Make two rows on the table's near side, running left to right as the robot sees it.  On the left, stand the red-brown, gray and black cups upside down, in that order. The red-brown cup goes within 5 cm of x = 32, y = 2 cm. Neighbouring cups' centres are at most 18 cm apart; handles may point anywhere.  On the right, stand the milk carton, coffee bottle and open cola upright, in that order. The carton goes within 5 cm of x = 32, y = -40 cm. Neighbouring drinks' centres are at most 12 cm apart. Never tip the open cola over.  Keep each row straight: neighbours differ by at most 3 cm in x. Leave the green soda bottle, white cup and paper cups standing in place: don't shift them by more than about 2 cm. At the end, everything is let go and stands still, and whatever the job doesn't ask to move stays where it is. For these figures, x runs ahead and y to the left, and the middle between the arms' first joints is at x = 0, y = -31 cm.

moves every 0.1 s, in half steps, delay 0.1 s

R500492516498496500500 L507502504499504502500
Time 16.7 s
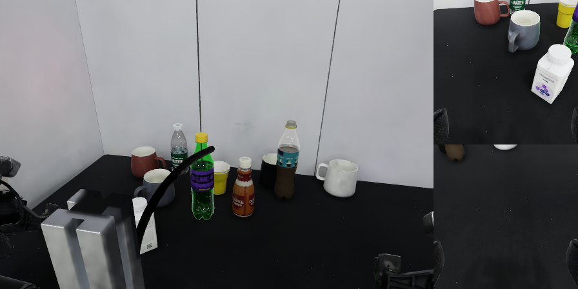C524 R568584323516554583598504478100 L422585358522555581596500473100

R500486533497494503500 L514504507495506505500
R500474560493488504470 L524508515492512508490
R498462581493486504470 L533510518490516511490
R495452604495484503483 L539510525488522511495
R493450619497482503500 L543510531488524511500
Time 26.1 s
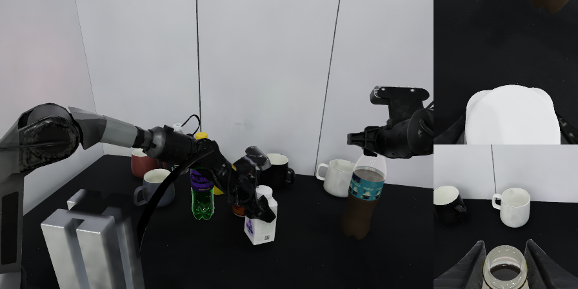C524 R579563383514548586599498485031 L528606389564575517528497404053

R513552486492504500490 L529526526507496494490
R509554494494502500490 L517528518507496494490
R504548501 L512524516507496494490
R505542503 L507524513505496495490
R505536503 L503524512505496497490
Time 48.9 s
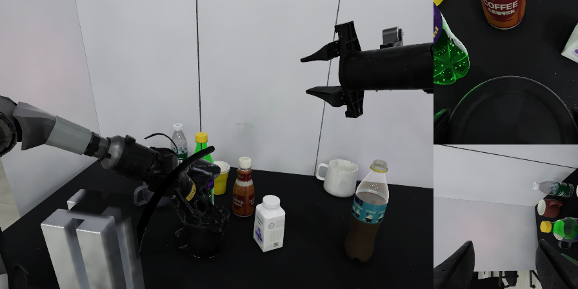C524 R540523379445520581528596495049 L493612389533584543577502437094

R511536512495502489500 L502502510500498494490
R511536512495502489500 L502502510500498494490
R509536512495502489500 L500502510500498494490
R509528510496502491500 L500502510499496494490
R506518509497502495500 L500502508499496494490
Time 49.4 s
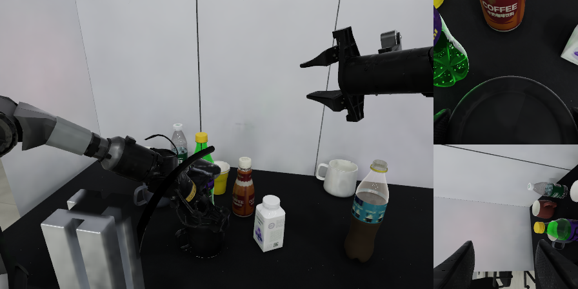C524 R540526379445522581531595495049 L494613389534583544577502437094

R504510507 L500502508499496494490
R501508506 L500502506
R501506504 L499502504
R501504504 L499504502
hold
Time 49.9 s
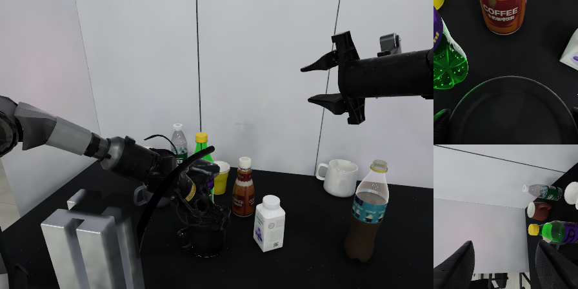C524 R541528379447525581534594494049 L494613390536582544578499437094

hold
hold
hold
R497504503501498496500 L496504499499500502514
R495508505500496492500 L496506499499500502507
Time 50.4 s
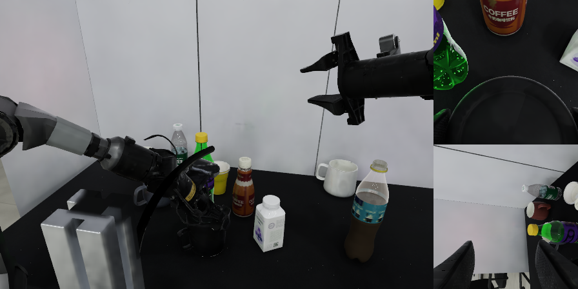C524 R541528380447525581534594493049 L494612390536582544578499437094

R492516510499494486526 L496506499499500504506
R491520513500494482526 L494500500
R485524514500492477513 L491490496
R484526516502490475500 L487482491
R485530522501490473500 L482468484
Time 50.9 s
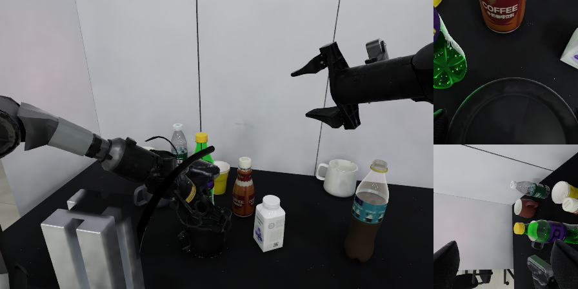C524 R539534382446533578544590493074 L494614389536583543578499437100

R485532524502488468500 L474454478
R484536527502488467500 L469440468
R482538527503488464500 L464434464
R481540530503486464500 L453434479501498506500
R481542532503486464500 L444436498500494508500
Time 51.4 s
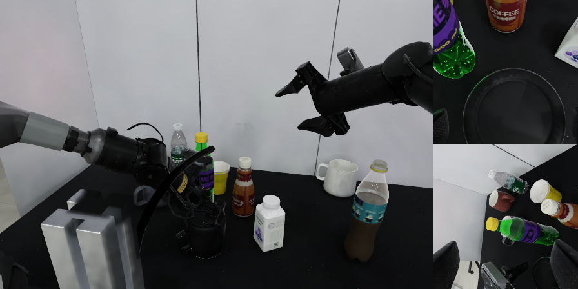C524 R535543387448545572563577497074 L490605386535583544579499438100

R481544532503484462500 L430442526499490511460
R481546532505484462500 L421444547499486513460
R482546533505484462500 L410450568500482515466
R482546533507484461500 L405456581498482517485
R482546535507484461500 L401462597498480517495
